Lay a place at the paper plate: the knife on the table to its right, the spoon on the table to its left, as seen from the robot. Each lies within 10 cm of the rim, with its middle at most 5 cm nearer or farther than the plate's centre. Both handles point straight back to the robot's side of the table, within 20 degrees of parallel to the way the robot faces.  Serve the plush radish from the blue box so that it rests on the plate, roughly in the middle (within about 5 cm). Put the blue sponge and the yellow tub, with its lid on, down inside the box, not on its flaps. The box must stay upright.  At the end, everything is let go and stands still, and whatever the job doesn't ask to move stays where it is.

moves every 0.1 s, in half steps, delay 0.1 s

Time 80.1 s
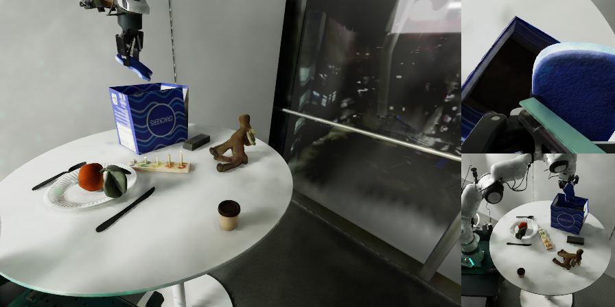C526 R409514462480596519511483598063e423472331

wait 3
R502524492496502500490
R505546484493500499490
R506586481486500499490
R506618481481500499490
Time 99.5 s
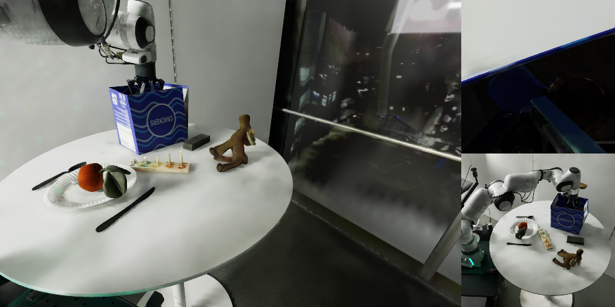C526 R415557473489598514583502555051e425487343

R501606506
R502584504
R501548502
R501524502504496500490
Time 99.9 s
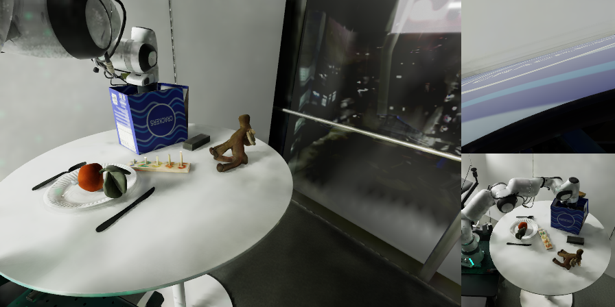C526 R415573473490599513584502555051e424491345

R499508503504496500514
R500508500504496500513
R500508500504496500513
R500508500503496501506
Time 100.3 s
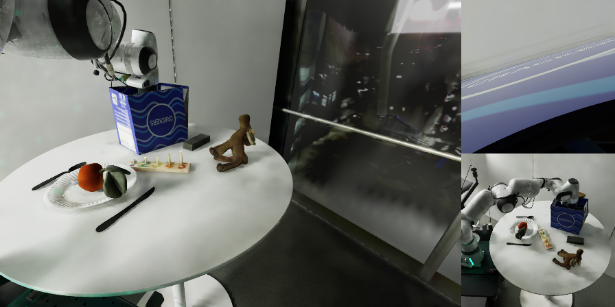C526 R415574474490599514584501555060e424491345

R500506496
R501506493
R499504494
R500504491
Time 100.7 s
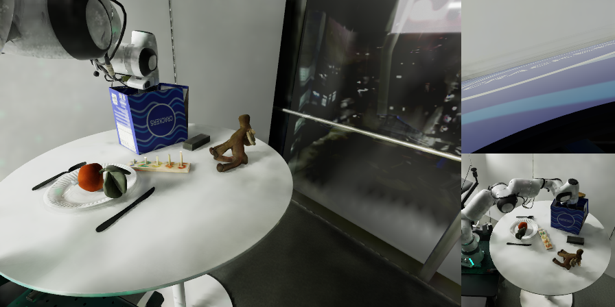C526 R415575474490598515583500556064e424491345

R500504491
R501504493
R500504496
R501504497
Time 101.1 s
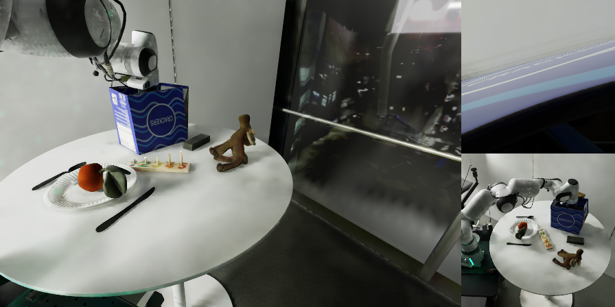C526 R415575474489598515583501556064e424490345

R501504497
R501504497
R501504497
R501504497
R501504497
R501504497
R501504497
R501504497
R501504497
R501504497
R501504497
R501504497
R501480497
R501456497
R502412499
R499370507
R497332515509500500500
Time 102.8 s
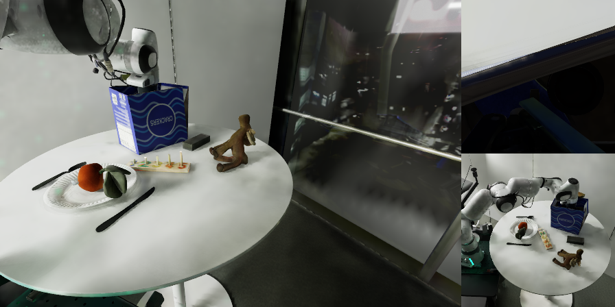C526 R416572471489599512583502556064e425489344

R495312521513502500500
R495308521519502501500
R497310520523502501500
R497318506523502501500
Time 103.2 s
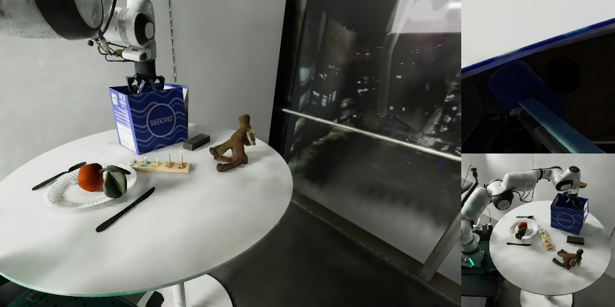C526 R416548472489598516582500557064e425483340

R496326493523502501500
R498358479517502502500
R497390465512502501500
R498430471507502501500
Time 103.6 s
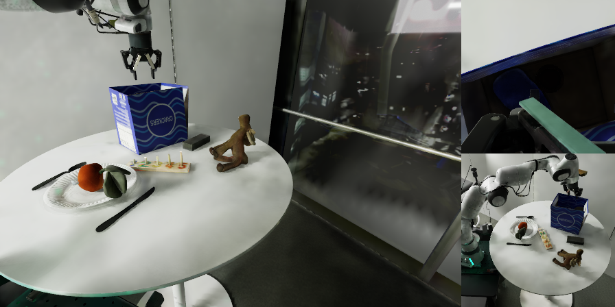C526 R416526470488596525582496557064e425476334

R498458483
R497474495
R497478504
R496476509507502501500
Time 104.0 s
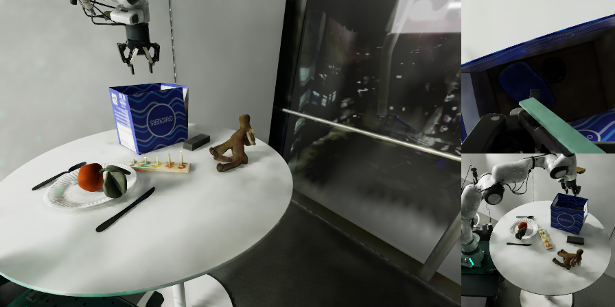C526 R416523466488596524582496557064e425471330

R497474511507502501500
R496478509506502499500
R498486508
R497494506
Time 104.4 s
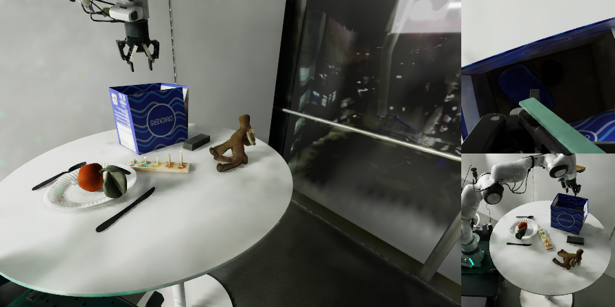C526 R416520467488596527582494556064e425471329

R498500505
R502504504
R502504504
R504504503
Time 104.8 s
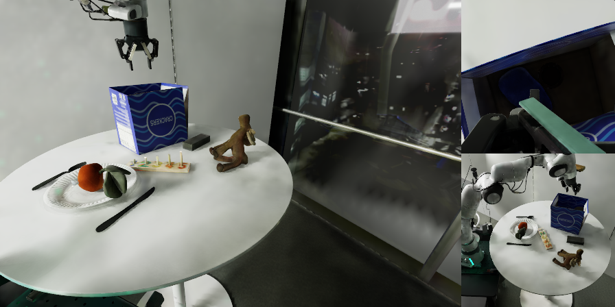C526 R415519467488595527583494556064e424471329

R502504504
R502504504
R502504504
R502504504
R502502504
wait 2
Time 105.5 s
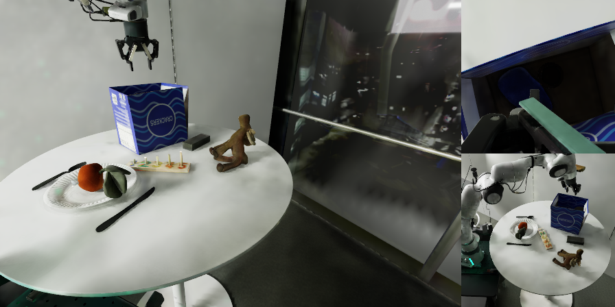C526 R416519467489596527583494556064e424471329

hold
hold
R499498478498492501525
R496498454496486500525
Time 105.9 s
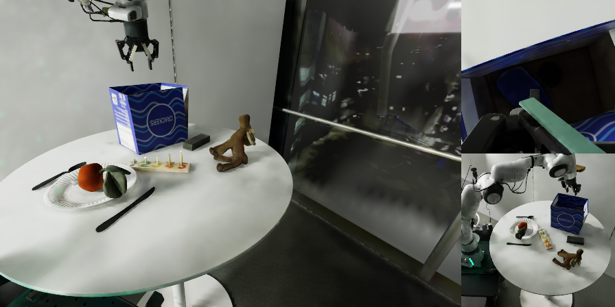C526 R416520467489596527583494556065e424470329

R492500404492470498522
R490498358488458495512
R487502317486448494500
R483506289484444495500
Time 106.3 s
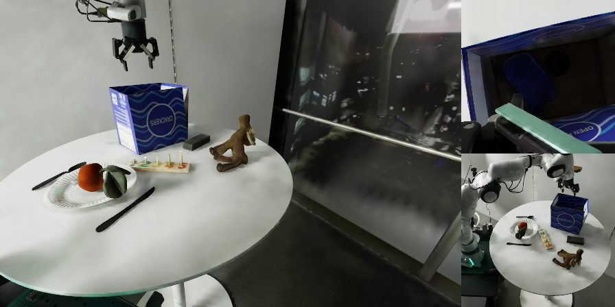C526 R415520460489597523575493566088e424466323

R483520276483440493500
R484534269483440493500
R484552273485442492500
R486564277485442492500
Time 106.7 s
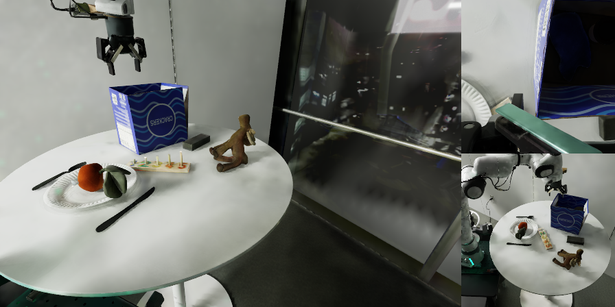C526 R413522434490599513554495584088e424456305

R489578286488444490500
R490586297491446491500
R494596309494448489500
R496604317498450488500
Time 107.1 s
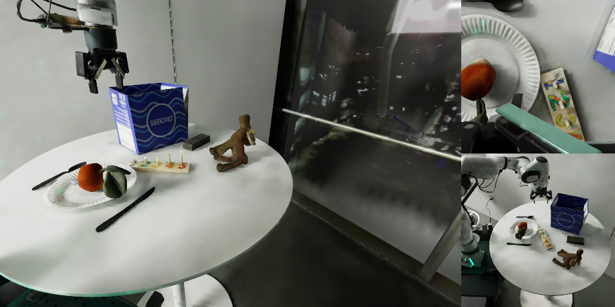C526 R411533407492600502530500595088e424450287

R497604327500452487500
R496600335500454487500
R498578363502460490500
R500560389502468492500
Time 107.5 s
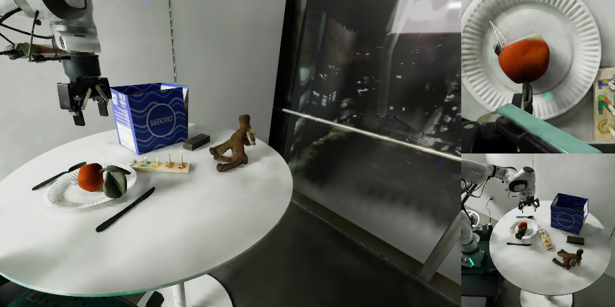C526 R409549385497600498509502600088e423449272

R503532428504478495500
R503514455503486496500
R505502475504490498500
R503500485502492499500
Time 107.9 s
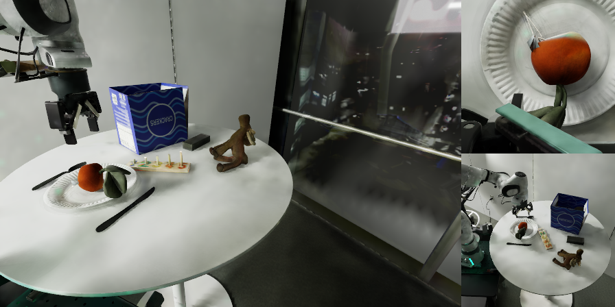C526 R409555376500600498500502600088e423450264

R502500487502494499500
R502500487502494499500
R502500487
R502498490
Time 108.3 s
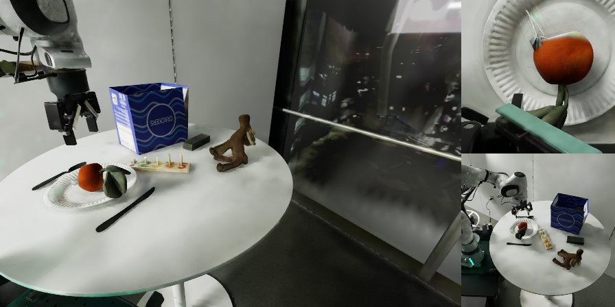C526 R409555375500600499498501600088e423450263

R503498494
hold
hold
R504502503
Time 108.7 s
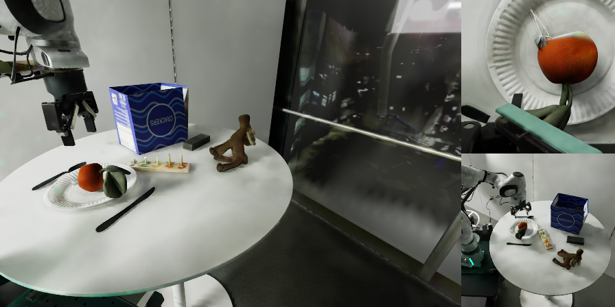C526 R409555374500600500497500600088e423450261

R502502504
hold
hold
hold
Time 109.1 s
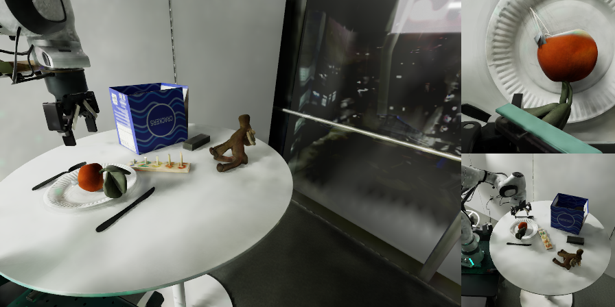C526 R410555374501600500497500600088e422450261

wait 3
R492532506
R489562508
R482600509
R480626509
R485628506
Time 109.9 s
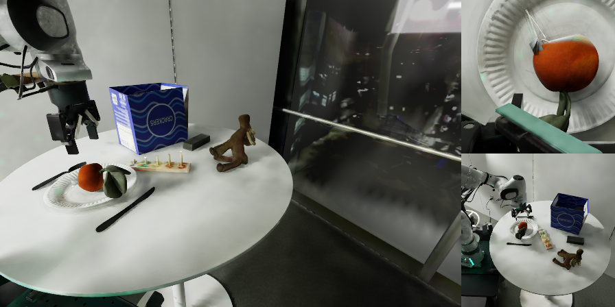C526 R409563375501600501496499600088e422449266

R488622504
R495598503
R496576502
R496546502
